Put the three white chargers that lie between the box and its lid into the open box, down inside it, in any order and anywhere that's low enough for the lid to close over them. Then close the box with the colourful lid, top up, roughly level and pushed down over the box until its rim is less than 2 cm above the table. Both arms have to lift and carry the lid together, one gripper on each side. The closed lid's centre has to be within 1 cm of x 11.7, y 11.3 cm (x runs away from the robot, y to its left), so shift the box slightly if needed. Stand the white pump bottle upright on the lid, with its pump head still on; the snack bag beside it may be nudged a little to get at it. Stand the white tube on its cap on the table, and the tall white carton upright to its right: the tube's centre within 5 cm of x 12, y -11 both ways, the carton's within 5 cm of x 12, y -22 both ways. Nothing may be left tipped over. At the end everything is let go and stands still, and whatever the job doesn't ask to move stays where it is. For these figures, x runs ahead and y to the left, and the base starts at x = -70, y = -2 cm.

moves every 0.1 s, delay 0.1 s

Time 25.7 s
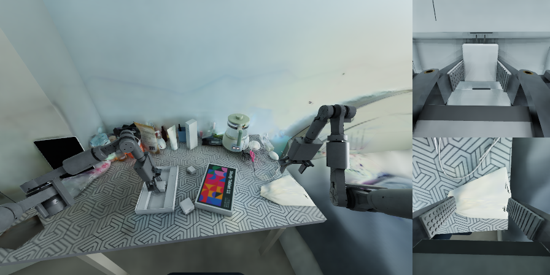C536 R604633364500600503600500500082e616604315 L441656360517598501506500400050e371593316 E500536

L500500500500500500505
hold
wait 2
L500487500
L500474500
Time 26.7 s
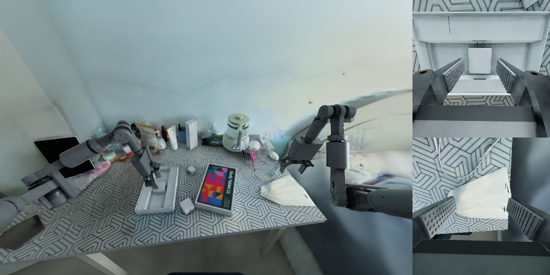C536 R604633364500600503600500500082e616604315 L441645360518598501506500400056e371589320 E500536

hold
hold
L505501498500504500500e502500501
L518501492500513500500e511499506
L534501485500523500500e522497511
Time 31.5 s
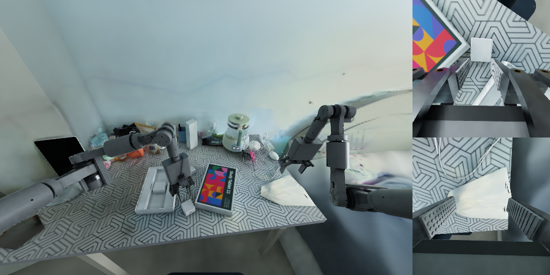C536 R604633364500600503600500500082e616604315 L478643339511598486418501443042e402580332 E500536

L500500500500500500523
L500500500500500500506
hold
hold
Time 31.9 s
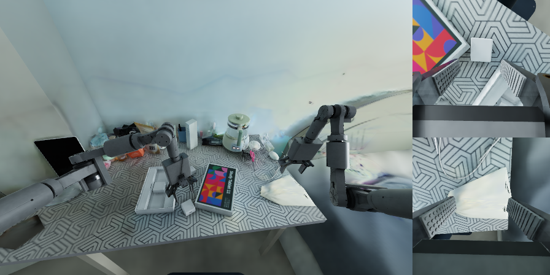C536 R604633364500600503600500500082e616604315 L478643339511598486418501443068e402580332 E500536

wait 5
Le500501500
L501501500500497501500e501503499
L502502499501492501500e503505498
L503503498501489501500e503508496
L504503498501487502500e505510495
L505503498501485502500e507511494
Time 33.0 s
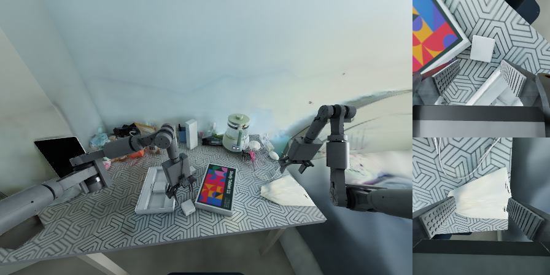C536 R604633364500600503600500500082e616604315 L477644339510599488427499432068e402583331 E500536

L506503497501483501500e507514492
L506503497502480501500e507515491
L507503497502478501500e508515491
L507503497501477500500e509515490
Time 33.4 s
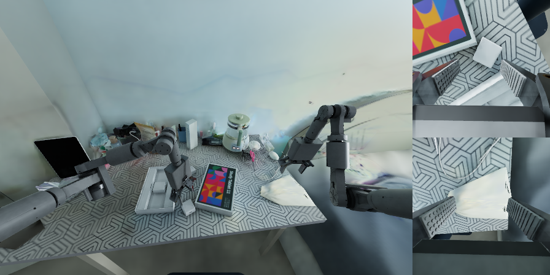C536 R604633364500600503600500500082e616604315 L480645339510599494450500413068e406588328 E500536

L507502498501475500500e509516489
L506501497501475500500e510516488
L507500497501475498500e509515488
L507500497500475498500e508515488
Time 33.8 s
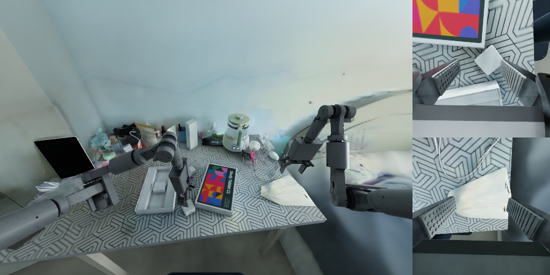C536 R604633364500600503600500500082e616604315 L482645338512599500487502401068e410594323 E500536

L505500497500476498500e509513488
L505500498500477497500e507513488
L504500498500478498500e507512489
L503499498500480498500e508510490
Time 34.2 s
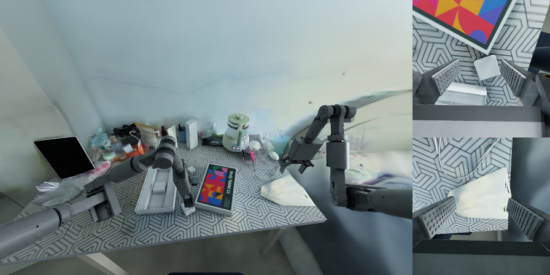C536 R604633364500600503600500500082e616604315 L484645338514599506525502403068e413600318 E500536

L503499498499483497500e505509491
L502499499499486498500e504507493
L501499499500491499500e504504495
L501500499500495499500e502503497
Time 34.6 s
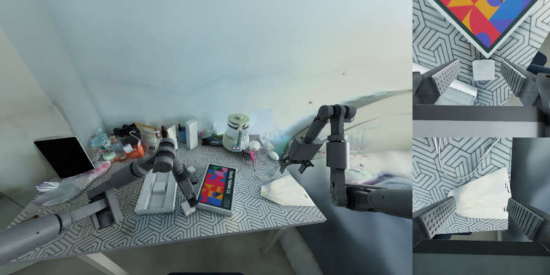C536 R604633364500600503600500500082e616604315 L485644338515599509548501412068e415603315 E500536

Le501502499
hold
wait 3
L501505499
L502510497
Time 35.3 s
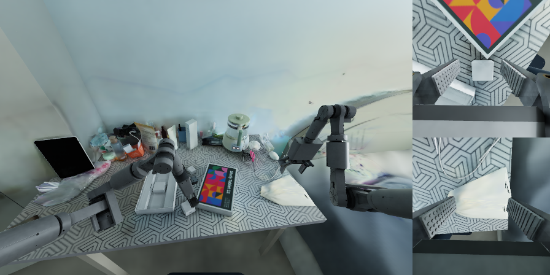C536 R604633364500600503600500500082e616604315 L485645337515598509551500414068e415604314 E500536

L501513497
L501513498e488495507
L500513498e486493510
L497513500
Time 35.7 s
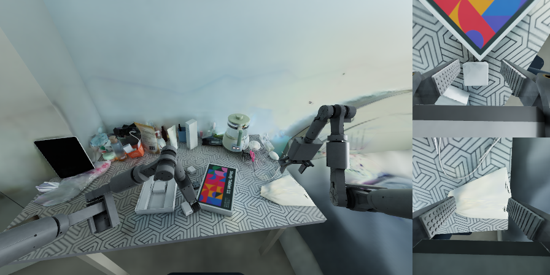C536 R604633364500600503600500500082e616604315 L487650335516598508550499413068e413605314 E500536

L498513501
L499513500
L499513499e491497504
L500513499e490495506
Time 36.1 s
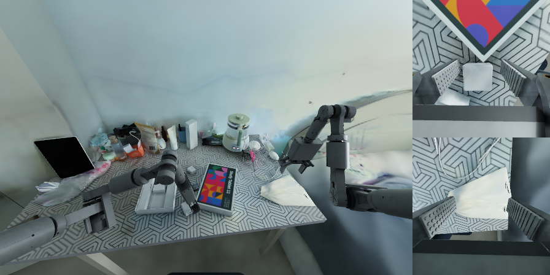C536 R604633364500600503600500500082e616604315 L487655335516598509550499414068e410605314 E500536

L498508501500500501474
L499502501500500500474
L500500501500500500482
L500500500500500500492
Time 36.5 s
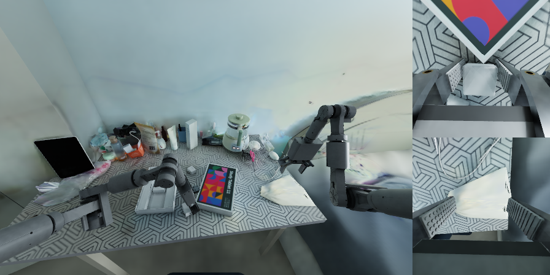C536 R604633364500600503600500500082e616604315 L487657336516598509550500413051e408604315 E500536

L500500500500500500492
L500501500500500500492
L500486500
L499472499
L502466502
